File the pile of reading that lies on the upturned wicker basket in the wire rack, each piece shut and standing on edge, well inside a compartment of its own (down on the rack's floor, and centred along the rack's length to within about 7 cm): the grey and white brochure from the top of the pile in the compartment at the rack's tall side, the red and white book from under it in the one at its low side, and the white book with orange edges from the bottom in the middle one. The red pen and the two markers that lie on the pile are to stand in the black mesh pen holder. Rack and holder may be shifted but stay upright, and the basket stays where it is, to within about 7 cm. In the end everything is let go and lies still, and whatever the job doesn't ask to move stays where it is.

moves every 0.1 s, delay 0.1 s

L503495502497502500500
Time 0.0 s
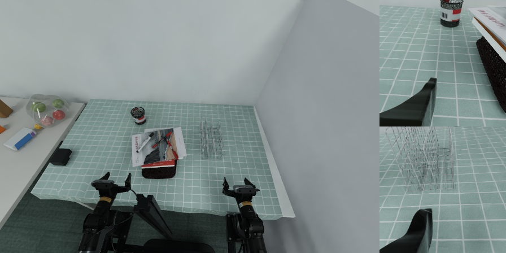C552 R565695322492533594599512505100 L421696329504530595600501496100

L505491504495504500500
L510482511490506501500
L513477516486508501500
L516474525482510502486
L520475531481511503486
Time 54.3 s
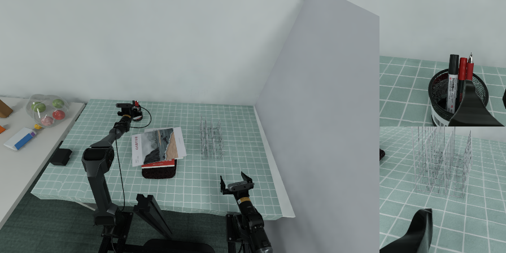C552 R560692326481530593597492522098 L416688436499529596600500501033

R486484510509490487495 L499489456498499499500
R490486508507493490500 L499491469
R489486508507493490492 L498492468499499499500
R488486508507492490492 L498493464499499499500
R485486509508490488495 L498494457498499499500
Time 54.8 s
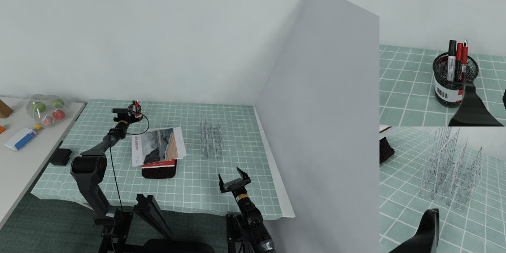C552 R556689329475527593592477531086 L416685420499532595600500501033

R488487507507492491500 L497494469
R488487507508492491491 L497495469499499500500
R487488507508492490492 L498496464
R484487508509490489500 L498497457498498500500
R487488507508492491500 L497497468
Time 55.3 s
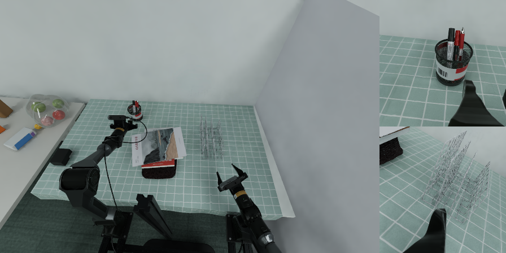C552 R551687332469525592585463539076 L416683405499535594600500501033

R487488507508492491491 L497498468
R486489507508491491491 L497499463
R483488507509490489495 L498500456498499499500
R487489506507492492500 L498500468
R487489506507492492491 L498500467
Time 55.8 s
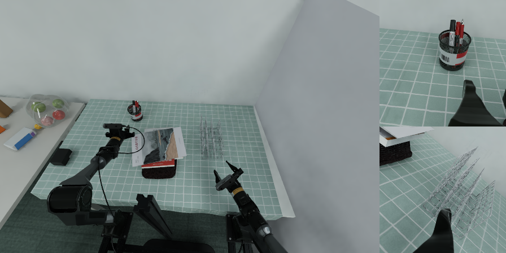C552 R546685334462522590574449544067 L416681390498535594600500502033

R486490506508492492491 L498501463
R484490507509491491500 L498501456498498499500
R488491506507493493500 L498502467
R488491506508492492492 L498502467
R486492506508491492492 L499503463499498499500
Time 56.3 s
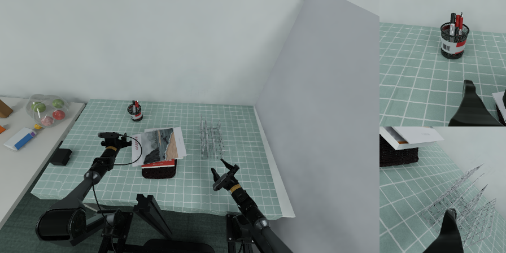C552 R541683336455521587563438547057 L416680376498536593600500502033

R483491506509490491495 L499503456
R486491505507492494500 L499504467500498500500
R488492505508493493491 L498504467
R486493505508491492492 L499504464501498500500
R484493506509490491500 L499505457
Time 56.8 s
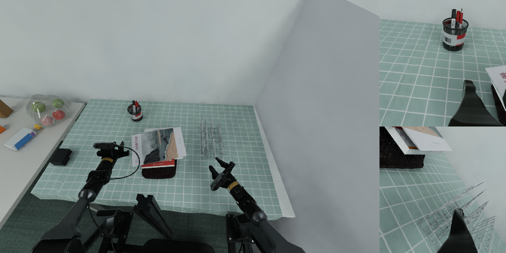C552 R537682337448519583551429548045 L416679362497534594600501503033

R487493505508492493500 L499506468
R487493505508492493492 L499508467500498499500
R487493506509491492492 L500508463502497500500
R485493506510490491500 L500510457502497500500
R489494504508492494500 L500509470
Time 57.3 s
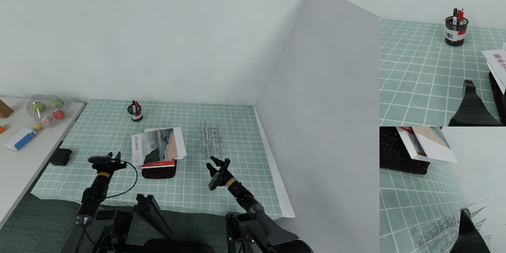C552 R532681339441518578537419547036 L416679346496529596600501504033

R488495505508491493500 L500511470501498500500
R486495506510489492500 L500513466503497500500
R486495506510489492500 L500513469503497500500
R484494506512487491495 L500514475
R483495507512486490495 L501513479501498500500
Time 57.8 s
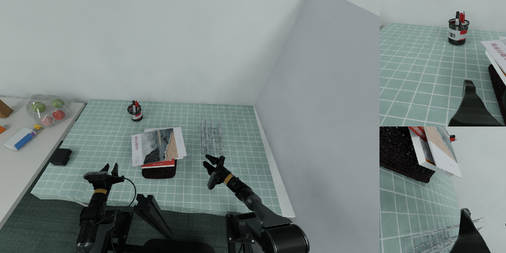C552 R527681341432519571521412543034 L415682333493523597600502506033

R481495508514484489500 L501511486
R481496508515483489500 L501509493
R483497508515483490500 L500506498
R485497507514484491500 L500504499
R488498505511487493500 L500504500
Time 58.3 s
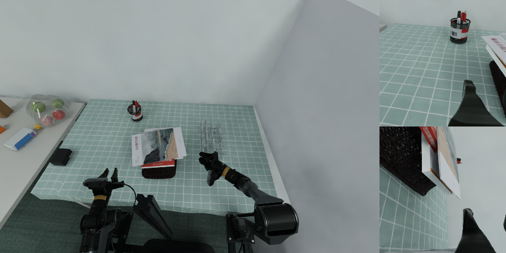C552 R520681344421519559499404529031 L415684329492521597600503508033

R490498504509489495500 L500504500
R491499504509490495500 L500504500
R492499505509490495500 L500503500
R494499504507492496500
R494499504506493497500
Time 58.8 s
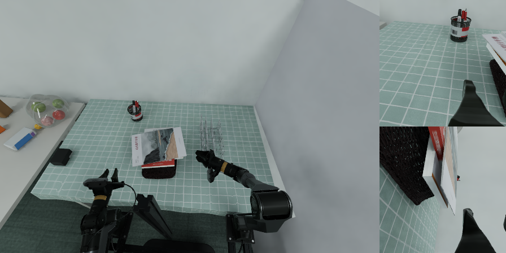C552 R516681346415519548488402517031 L415685329492522597600502508033

R494500504506493497500
R496499503505495498500
R498499502503496499500
R499498501
R499498501
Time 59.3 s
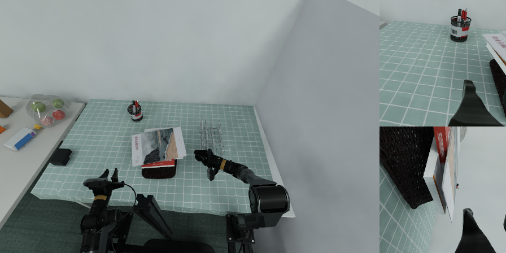C552 R515682347412520543483402511031 L415685329492522597600502508033

hold
R500498501
hold
hold
hold
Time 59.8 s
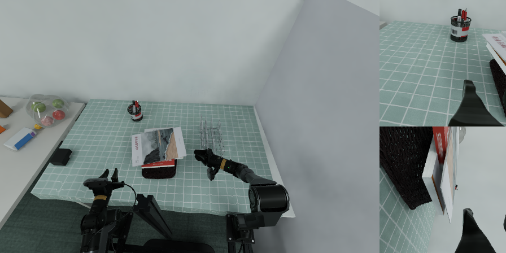C552 R515681347412519543483402510031 L415685329492522597600502508033

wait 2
R498506502
R496511504
R492520506500500498500
R490526507500501498500
R487525508
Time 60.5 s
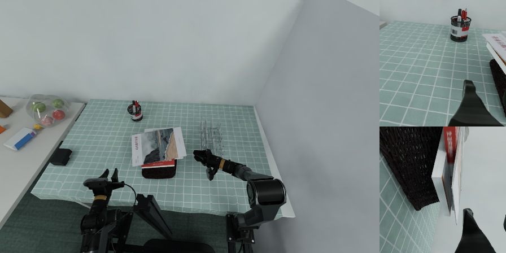C552 R514686348412521542482402511031 L415685329492522597600502508033

R487522508
R484512509
R481503510502501502500
R479497511502501503500
R479497511502501503500
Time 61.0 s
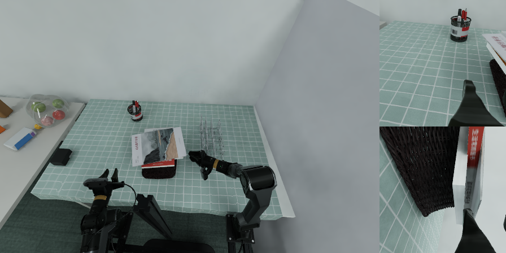C552 R507693352412521542482402511031 L415685329492522597600502508033

R479497511502501503500
R479498511502501503500
R483498510501501502500
R486498508501501502500
R492495505501501502494
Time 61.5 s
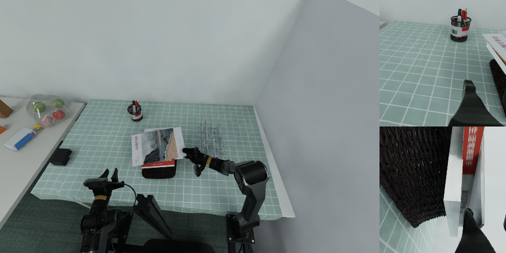C552 R499692356411516542486401508031 L415685329492522597600502508033

R496493503501502502494
R498489501501501502482
R499486501501501502484
R499483500501501503482
R499482500501501503490
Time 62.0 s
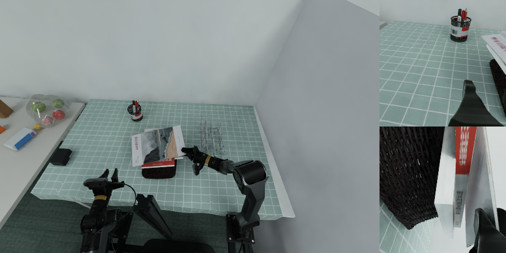C552 R498690357411513543489401507007 L415685329492522597600502508033

R499488499
R499494499
R499495499
R500495500
R500495500
R500495500
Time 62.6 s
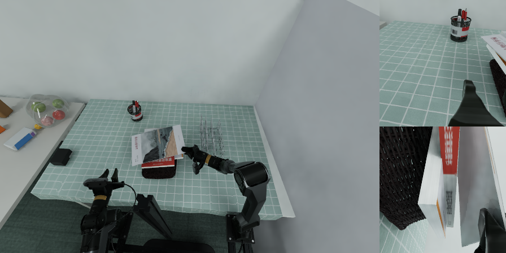C552 R498687357411512543490401506002 L415685329492522597600502508033

R500496500
R500497500
R500497500
R500498500
hold
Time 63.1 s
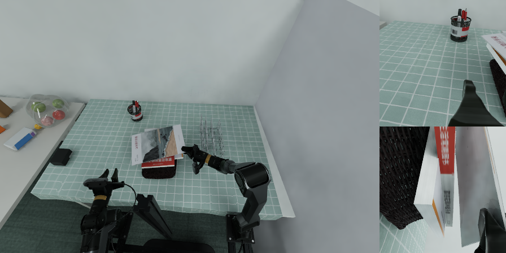C552 R498686357411512544490401507002 L415685329492522597600502508033

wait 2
R500494499501500501499
R500488499501500503499
R501478501498502505499
R502471502496504506499
R504467505491508507499
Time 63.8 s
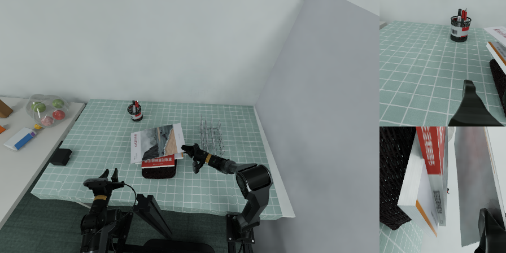C552 R498682357411509545494400507002 L415685329492522597600502508033

R506466508487511507499
R509467511484514507499
R511468514483515508499
R513470515482516509499
R514471515482516509499
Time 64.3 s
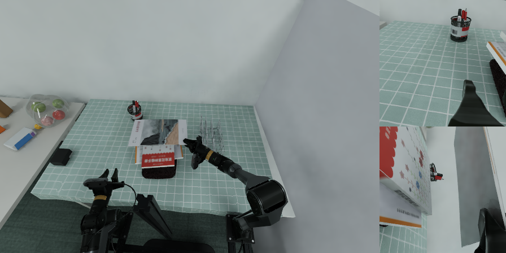C552 R502667360420510559508404527002 L415685329492522597600502508033

R515472514483516509499
R516472514483516510499
R517473514483516510499
R517473513483516510499
R517474512484516510499
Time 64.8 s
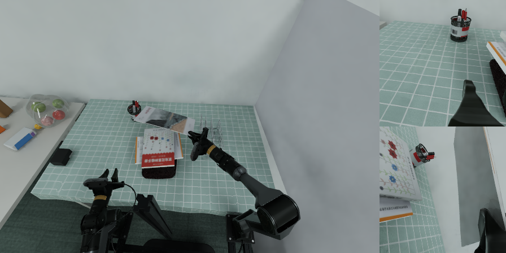C552 R507658364432514572527414543002 L415685329492522597600502508033

R517475511484516511499
R517477510484516511499
R518477509484516511499
R518477507484516511499
R518477506485516510499
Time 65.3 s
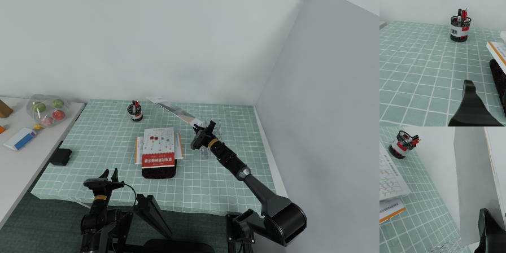C552 R514649368446522581550431552002 L415685329492522597600502508033

R518478505485516510499
R518479504485516510499
R519480503485517511499
R519481502486517511499
R519482502486517510499
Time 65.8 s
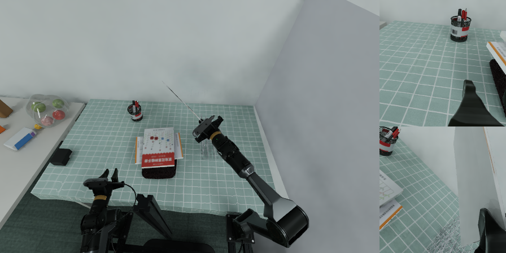C552 R520641369462533586572452550002 L415685329492522597600502508033

R518483502487517510499
R517486502487517509499
R516490502486518509499
R516492502486518509499
R515493502487518509499
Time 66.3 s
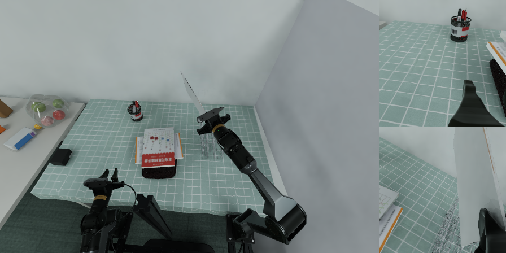C552 R527634369476544587589475538002 L415685329492522597600502508033

R513495502487518509499
R512496501487518509499
R510499501487518509499
R508502501487517508499
R506507502489514505499
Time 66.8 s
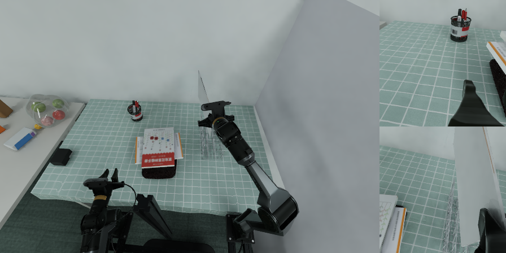C552 R531631369489556582598495517002 L415685329492522597600502508033

R504510502491510503499
R503511502493507501499
R502508503496505499499
R503507503497503498499
R503507503498503497499
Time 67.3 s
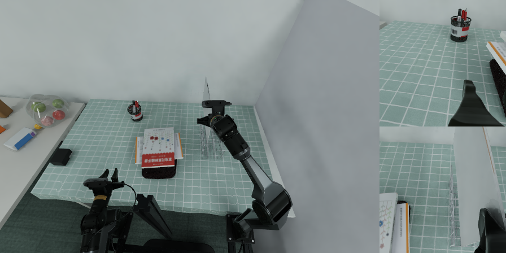C552 R531634368494564577600503505002 L415685329492522597600502508033

R503508503498502496499
R503507503498502496499
R504505504499501496499
R504504504500501496499
R504503504500501496499
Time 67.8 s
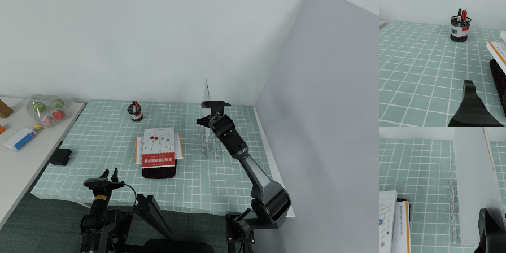C552 R531636368495566575600504504002 L415685329492522597600502508033

R504503504500501496499
R504503504500501496499
R504502503500501497499
R503501502
R502500501
hold
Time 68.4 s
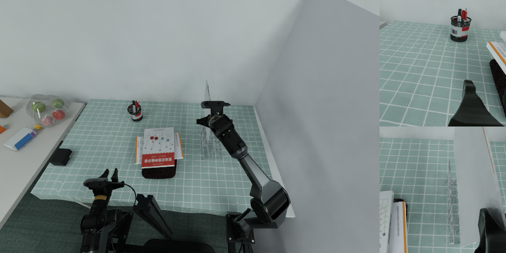C552 R532637369497566575600501502002 L415685329492522597600502508033

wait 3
R500502500
R500504499
R499509499
R498512499
R497512500
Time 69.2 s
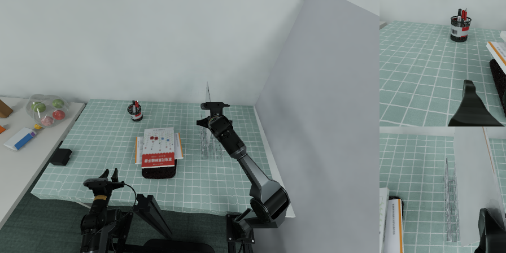C552 R532641369499568574600499502002 L415685329492522597600502508033

R497511500503499502499
R497510500503499502499
R496510500503499502499
R496510500502500502499
R496511500502500502499
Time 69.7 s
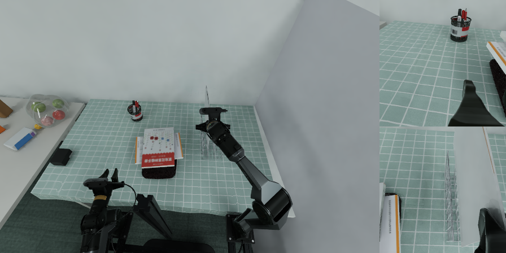C552 R532647369499567574600499502002 L415685329492522597600502508033

R497513500502500502499
R497515500502499502499
R497518500503499502499
R497520500503499501499
R498522500
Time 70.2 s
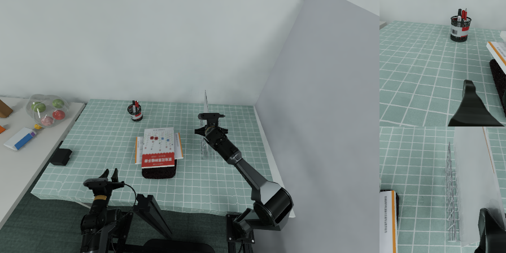C552 R531656369500567574600498502002 L415685329492522597600502508033

R498524500503499500499
R498524500
R498524500
R498524500502500501499
R497524500
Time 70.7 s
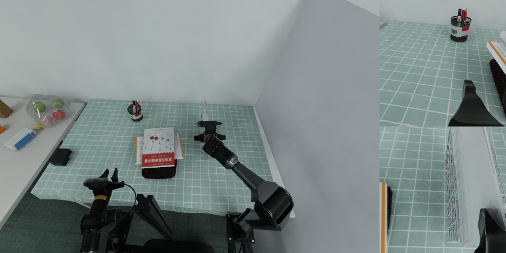C552 R531667369501566575600496502002 L415685329492522597600502508033

R497516500
R497516500501499500499
R498517500
R498518500
R498513500
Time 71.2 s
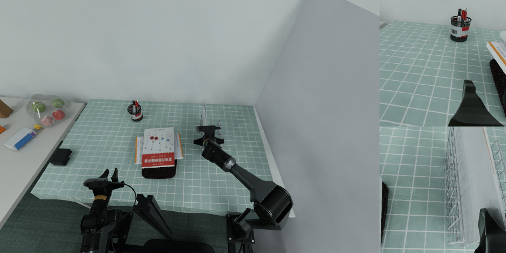C552 R531674369502565576600495502002 L415685329492522597600502508033

R498511500
R498510500501500500499
R499511499
R499511499
R499508499
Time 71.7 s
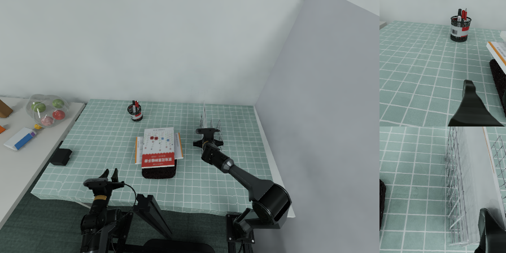C552 R531678369502564576600495501002 L415685329492522597600502508033

R499508499
R499509499
R499508499
R499506499
R499504499
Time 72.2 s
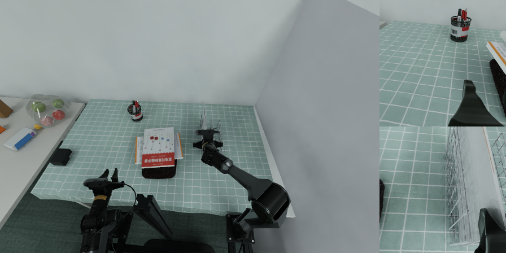C552 R531680369502564577600495501002 L415685329492522597600502508033

R499503499
R500503499
R500503499
R500502499
hold
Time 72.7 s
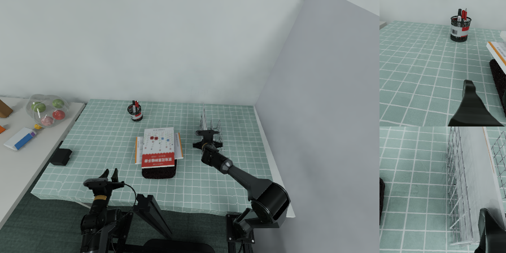C552 R531681369502564576600495502002 L415685329492522597600502508033

hold
R500500500500500499523
R500500500500500499523
R500500500499500499515
hold
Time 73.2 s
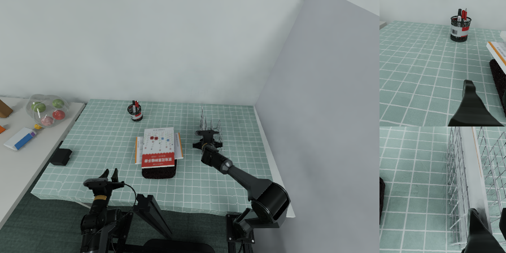C552 R530680369502564577600495502024 L415685329492522597600502508033

hold
hold
hold
hold
hold
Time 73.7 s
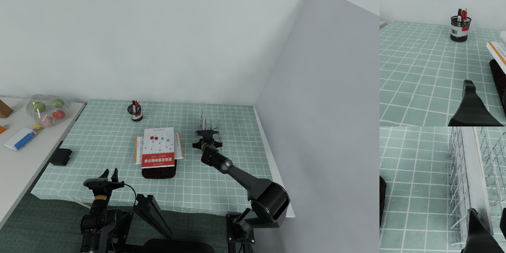C552 R530680369501565576600495503024 L415685329492522597600502508033

hold
hold
R501496495
R500491490
R500484481501500502500
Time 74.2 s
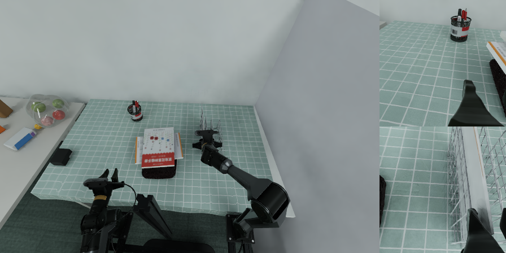C552 R530680368502565576600494502024 L415685329492522597600502508033

R500476473501500503500
R500477469501500508500
R501482467500500511500
R497492470499499517500
R493499473498498521500
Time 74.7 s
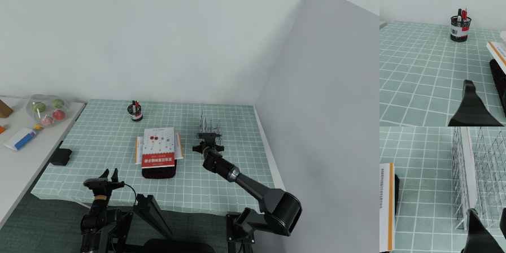C552 R529672358496564577600502503024 L415685329492522597600502508033

R486507478497496525500
R480510481497495526500
R477514485496495527507
R475515488496496527507
R475515489496496527507
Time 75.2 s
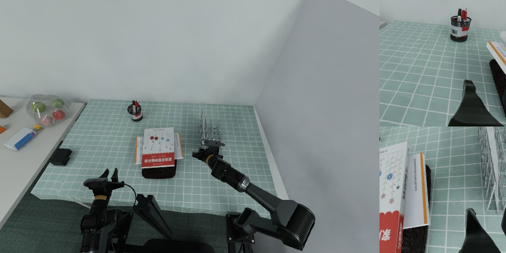C552 R522677350471562573593536507030 L415685329492522597600502508033

R475515489495496527500
R476513489495497527506
R476512489495497527500
R477511489494497527505
R478512488493496526500
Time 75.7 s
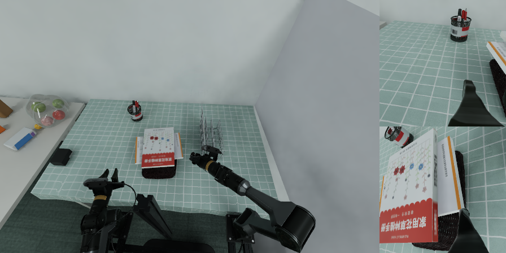C552 R514683346450553568577563507038 L415685329492522597600502508033

R479511487493496526505
R480509485492496526500
R481507483493495525500
R482505483492496526500
R484503483492496525500
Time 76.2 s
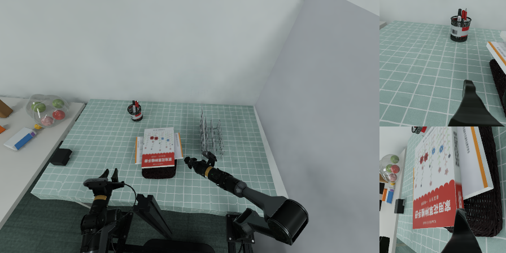C552 R506688341431540561552585504043 L415685329492522597600502508033

R487502485492497523500
R490500488493498519500
R493500490494498516500
R494500491495498514500
R495500491496498513500
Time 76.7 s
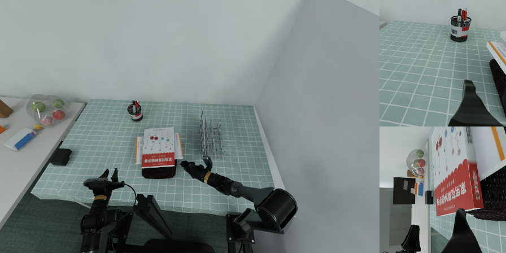C552 R500690336420525554528596497043 L415685329492522597600502508033

R496500492496498513500
R496500492495499512500
R497499491495499512500
R499499494496499509500
R500498495498499506500
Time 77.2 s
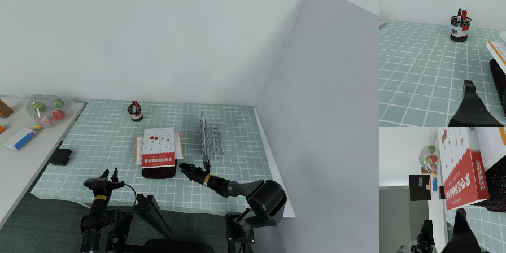C552 R498691334417517552516598493043 L415685329492522597600502508033

R501498496499500504500
R501499496
R501499496
R502499497
R501499497
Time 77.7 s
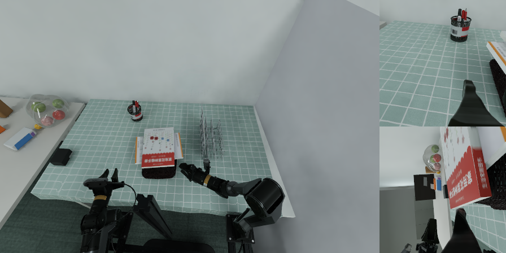C552 R498691334416515552513599492043 L415685329492522597600502508033

hold
hold
hold
hold
R497505502
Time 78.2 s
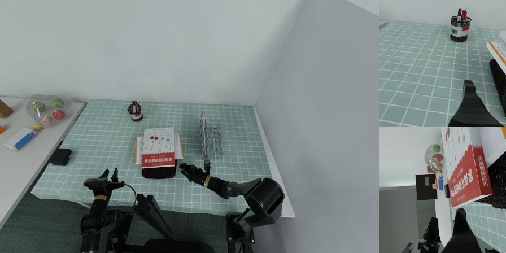C552 R499691333416514552511599492043 L415685329492522597600502508033

R493510503
R488513506
R484513509
R481506512
R479500513503500502500
